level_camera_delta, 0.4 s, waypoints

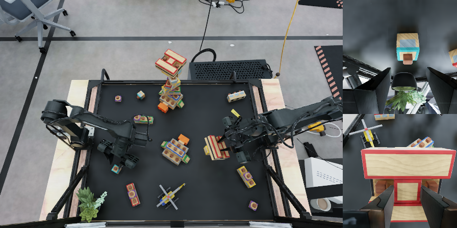R 205 823 226, -68 72 -18, -25 0 97, 31. L -261 943 170, -31 77 -55, 88 1 -48, 45. Camera 1010, 0 91 41, 100 0 0

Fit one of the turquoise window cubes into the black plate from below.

R500500500500500500469 L489547483500499501501
